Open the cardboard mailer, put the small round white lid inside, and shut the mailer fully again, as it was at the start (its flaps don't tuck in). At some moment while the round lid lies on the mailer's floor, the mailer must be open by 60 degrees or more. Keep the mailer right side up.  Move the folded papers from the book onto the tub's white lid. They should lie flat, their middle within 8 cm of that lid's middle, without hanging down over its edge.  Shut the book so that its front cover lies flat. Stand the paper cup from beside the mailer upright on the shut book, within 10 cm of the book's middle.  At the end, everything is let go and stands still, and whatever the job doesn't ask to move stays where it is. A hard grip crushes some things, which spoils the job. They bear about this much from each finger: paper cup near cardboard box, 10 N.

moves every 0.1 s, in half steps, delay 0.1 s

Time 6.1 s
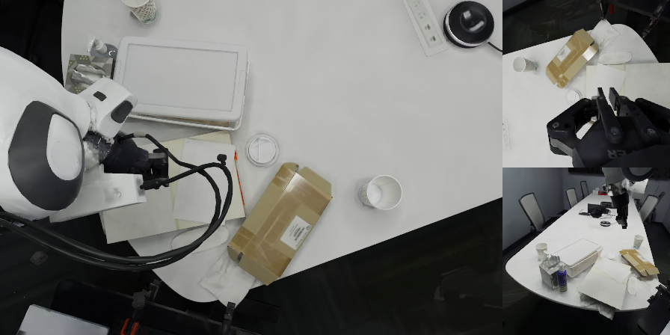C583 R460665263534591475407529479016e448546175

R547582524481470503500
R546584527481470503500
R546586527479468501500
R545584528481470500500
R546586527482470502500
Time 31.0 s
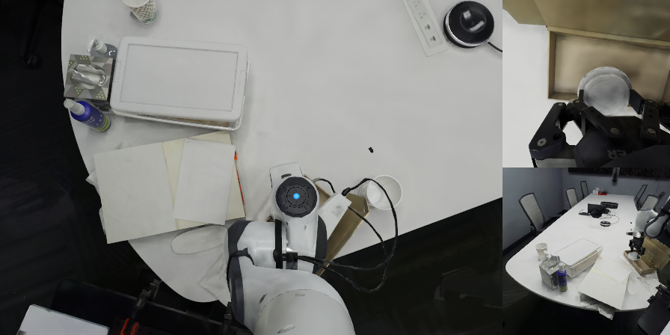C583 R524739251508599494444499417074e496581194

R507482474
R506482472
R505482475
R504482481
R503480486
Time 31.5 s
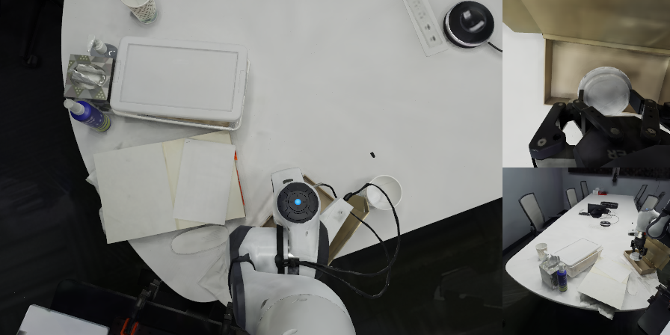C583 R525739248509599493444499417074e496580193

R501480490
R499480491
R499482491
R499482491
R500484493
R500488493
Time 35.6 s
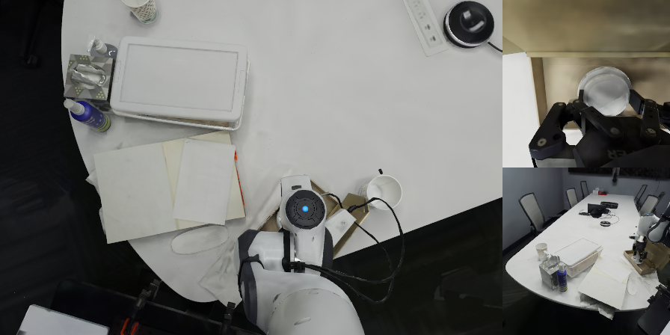C583 R528748245508599492435499424074e500587195

R507518503
R507520503
R506518501
R507512500
R506510501
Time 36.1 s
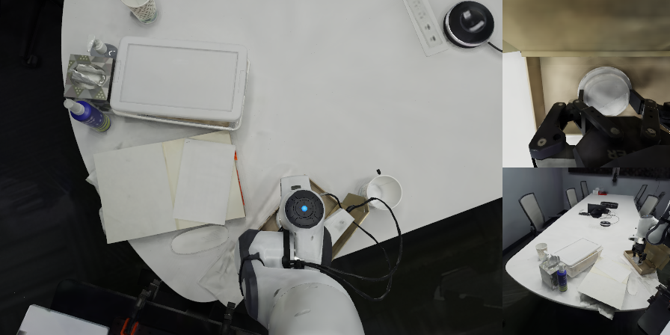C583 R528750245508599492435499424074e500589196

R506510501
R506510501
R506508501
R506508501
R506508501
R504506499
R503504501
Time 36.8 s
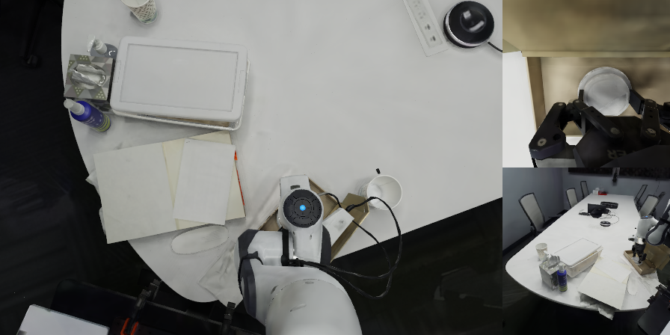C583 R528751245509599492435500424074e499590197

hold
hold
hold
hold
R502502499500500500514
R501502497500500500514
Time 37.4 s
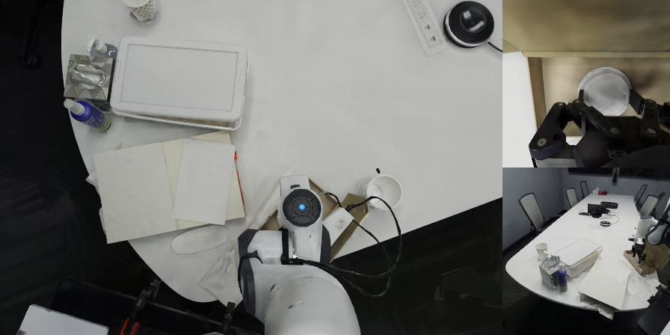C583 R529751245509599492435500424074e499590198

R501502497500500500514
R499500498500498500508
R500494500
R501490502
R500490500
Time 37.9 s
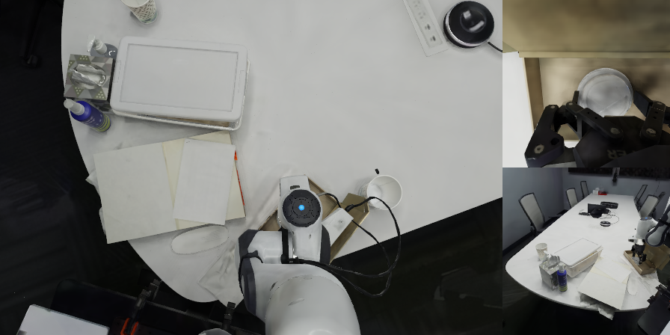C583 R529753245510599492436500424088e499591198

R499490498
R497490499
R499490498
R499490498
R496466498
R495444496
R493406493
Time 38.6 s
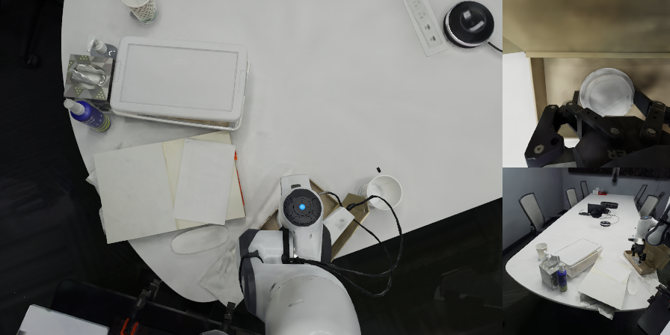C583 R529751246510599493436501423088e499589197

R491374489
R460374493496512505460
R427384498497522507460
R398424502498528508460
R386458505498532508460
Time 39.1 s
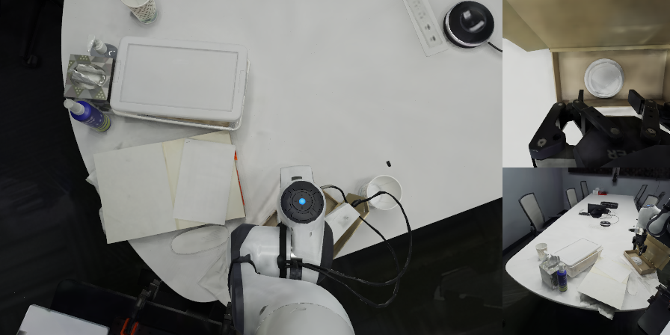C583 R526732250510599494432503427069e494576192

R388482504498536508460
R420494498497528507462
R426496503499528506471
R424494509499530506481
R412492515501534504491
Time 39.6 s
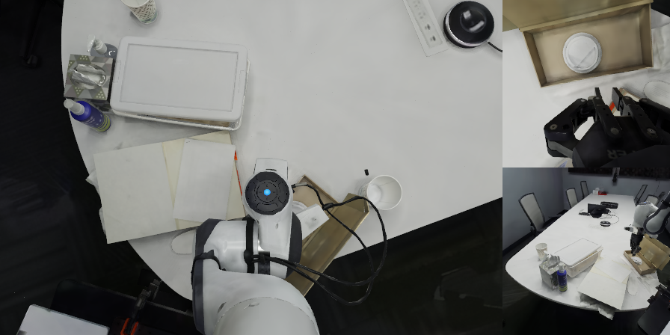C583 R508729253506600494420501439020e487571193

R431492512501526504500
R427492512502528503500
R423490514502532503500
R411490517503536505500
R431492512501526504500
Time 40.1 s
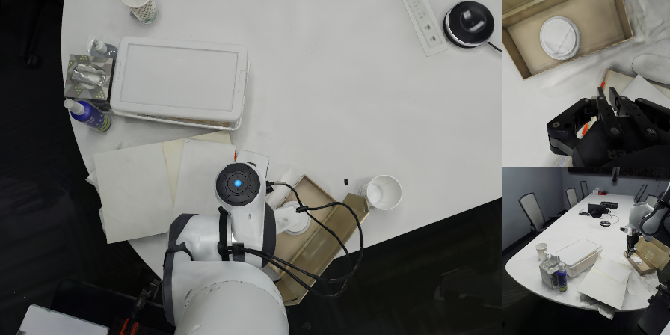C583 R493728257504600494410501456016e481570196

R428492514501528504500
R424492516503530505500
R414492518503536505500
R431494512502526503500
R429492513501528504500
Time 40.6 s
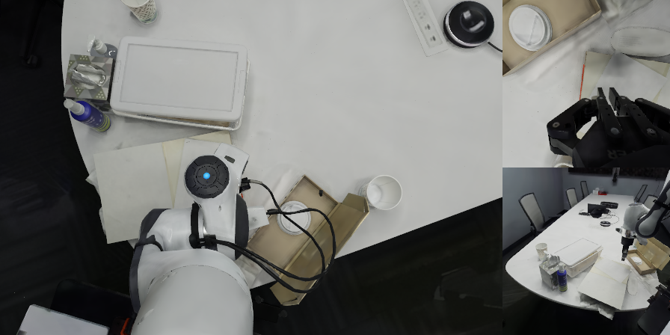C583 R481727261501600496405500469016e476569199

R426492515501530504500
R415492520503534505500
R432494513502526503500
R428494511501528504500
R425492513501532504500
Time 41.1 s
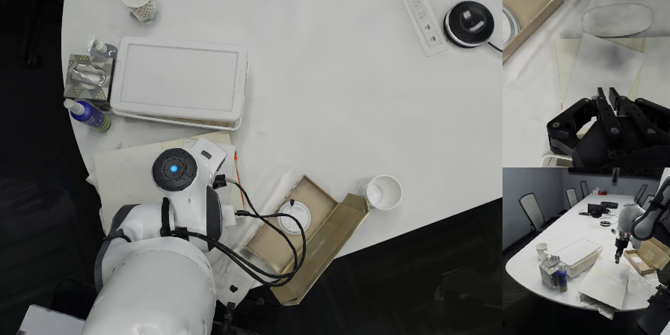C583 R467727265499600498401499485016e470568201

R417492519502534503500
R434494512502526503500
R432500513501526504500
R435506514501528504500
R438510514499528503500
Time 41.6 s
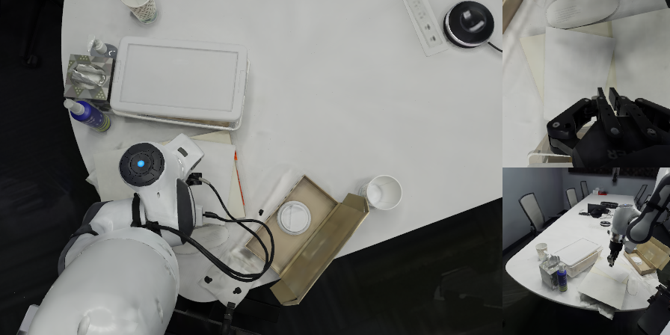C583 R452726269497600500400497502016e463568204

R451526513499522503500
R466542510499518503500
R482552509499514503500
R491554508499512503500
R495552508498508501500
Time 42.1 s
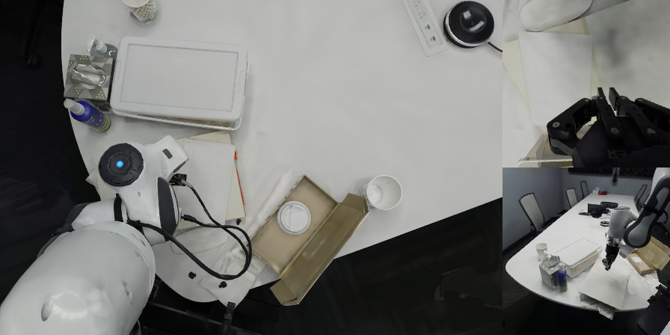C583 R445728270496600501401496511016e459570206

R497546509498506501500
R497542509
R497540509
R498538508
R500540507
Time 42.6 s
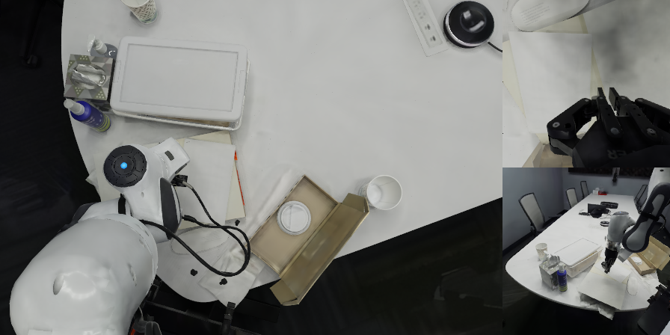C583 R444733270496600501401496512016e458573209

R500534507
R500528507
R500524507
R499520506
R499518506
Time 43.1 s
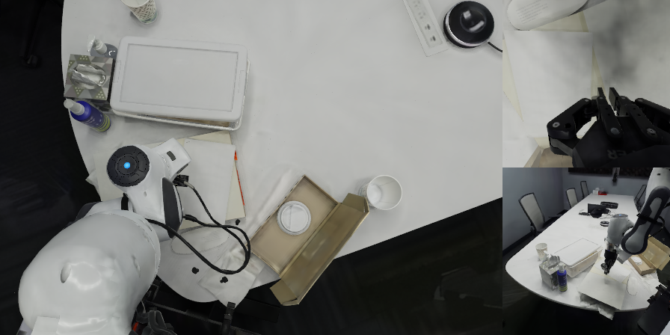C583 R444736270496600501401496512016e458576211

R498512504
R498506501
hold
hold
hold
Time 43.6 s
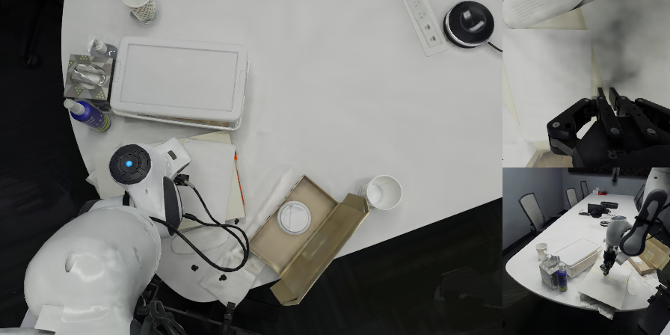C583 R444738271496600500401496514016e458578213

hold
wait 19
R499512503
R498520504
R498522504
R497530502
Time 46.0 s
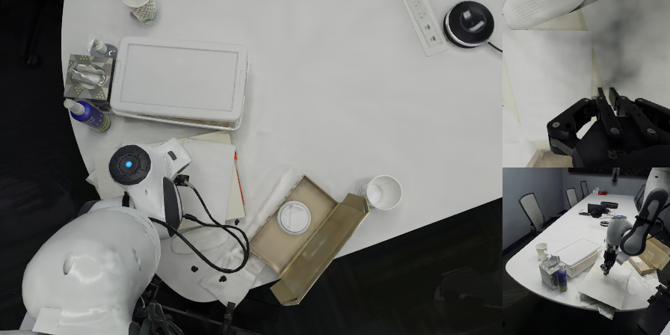C583 R444738271496600500401496514016e458577212

R495534503
R494536506
R495538508
R496540512
R497538514
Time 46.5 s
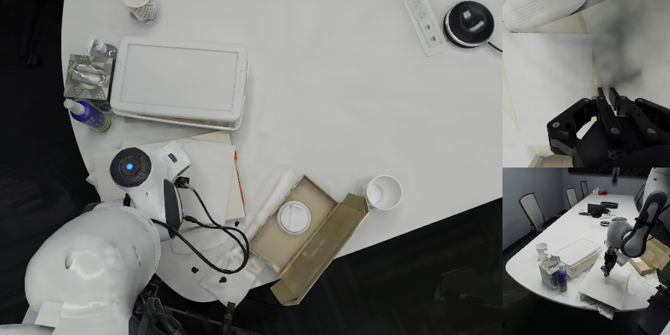C583 R444740269496600500401496513016e457579213

R498534516
R497528517
R497524517
R495522515
R497522514
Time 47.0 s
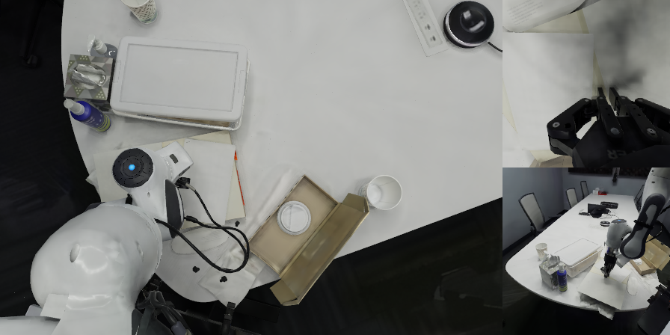C583 R444742270496600500401496514016e457580214

R498520511
R498516508
R499510506
R499510506
R499510506
R498510504
R506508501
R512504500
R518504498
R524504496
R533504493500498500500
R541504490500496500500
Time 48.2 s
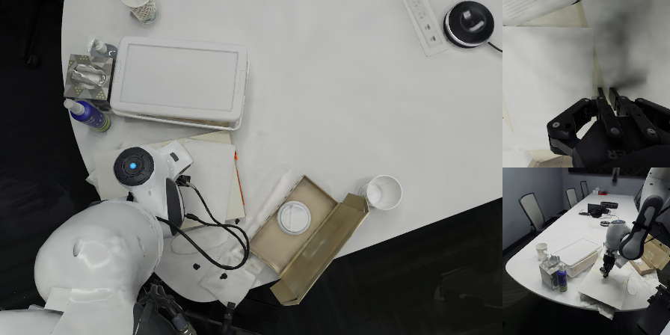C583 R444743271496600501401496514016e457582215

R550504484500490500500
R553504479498488501500
R553504475497486499500
R551504472496484501500
R536504472496488501500
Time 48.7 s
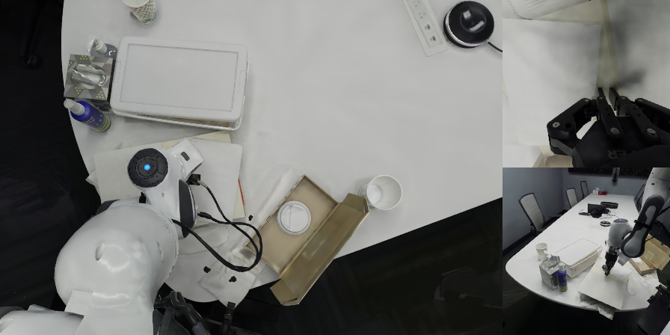C583 R451743272496600502400496508016e461582214

R532504469496488501500
R530504469496488501500
R527504468496488501500
R522504469494492502500
R526504466494492502500
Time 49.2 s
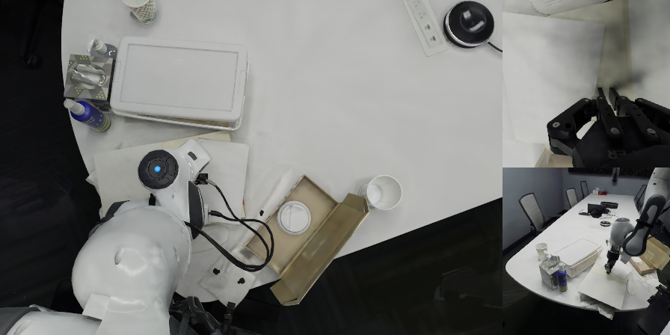C583 R455743271496600502400496502016e464582214

R530504466494492502500
R532504465494492502500
R532504465494492502500
R525504465494494502500
R519504466494494502500
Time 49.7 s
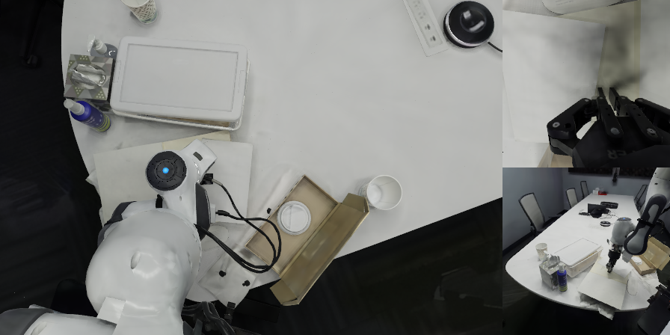C583 R459743271496600503400496498015e467582213

R513504468493496500500
R510504467493496500500
R510504467493498500500
R510504467493498500500
R509504470493498500500
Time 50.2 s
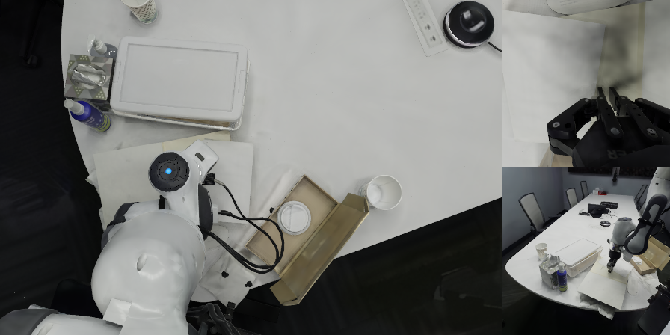C583 R459743270496600503400496497015e467582213

R509504470493498500500
R507502471493500500500
R507502471493500500500
R505480482494500502500
R502458492494500502500
R529448500494502513529
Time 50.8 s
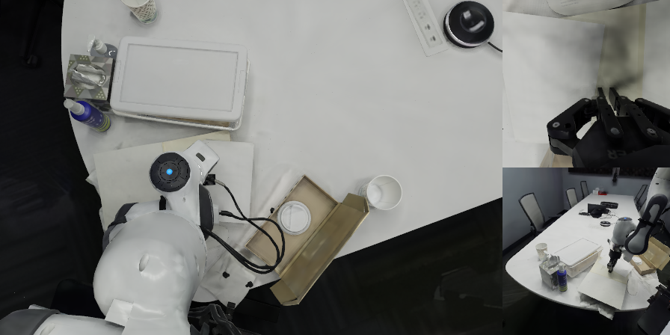C583 R460743270495600502400495497016e471582211

R553438511496502527529
R555444514499504524526
R574454514501504531517
R574466511500506536507
R546476513500504533500
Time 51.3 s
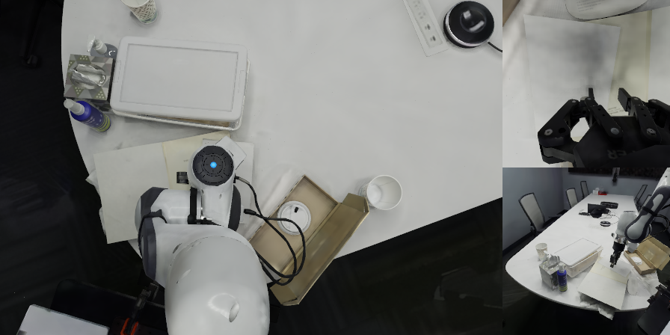C583 R470737270482598500402482500045e485581203

R552482521502504537500
R555486526503504541500
R539488527502504537500
R551486531504506538500
R558486531504506543500
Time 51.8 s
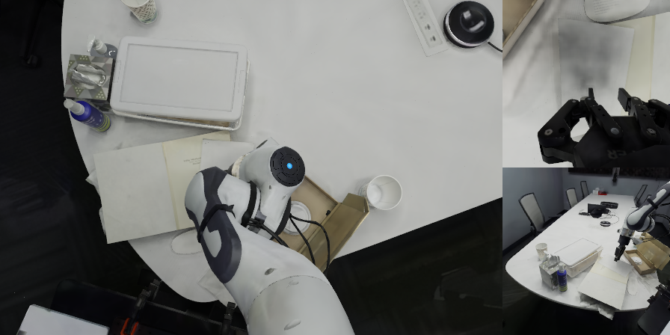C583 R483735271462593501407462503045e503588192

R546484530502504537500
R555482533505506540500
R560482533504506543500
R545492533506504534500
R532504531505504526500
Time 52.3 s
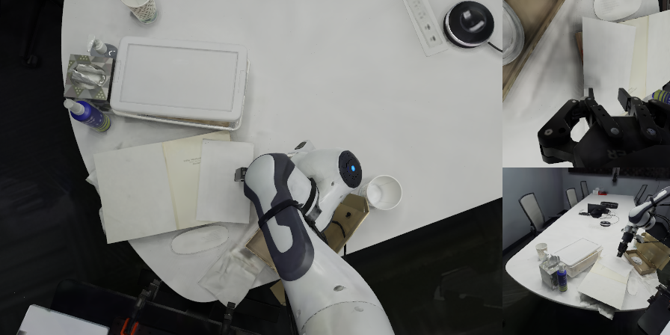C583 R495734272443582502418443507045e513599185

R510516529505502516500
R494522528503500512500
R488522525503498508500
R488520522502498506500
R493510519
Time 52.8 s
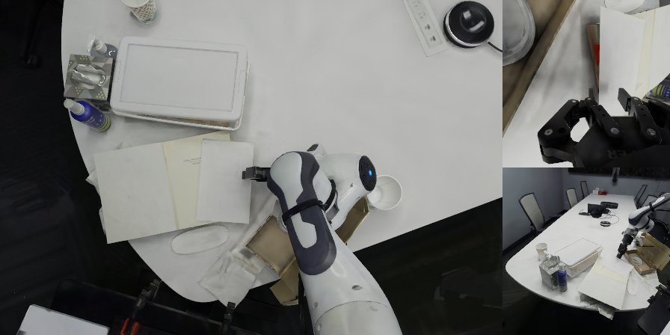C583 R497741274437577505423436507045e516609184

R491502515
R490498514
R487494513
R492492513
R492492513
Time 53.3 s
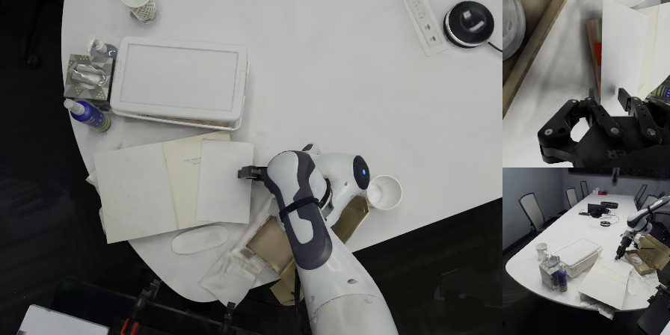C583 R494744275435576505425435507045e516613186

R492492513
R489494512
R489494512
R490492511
R494490509
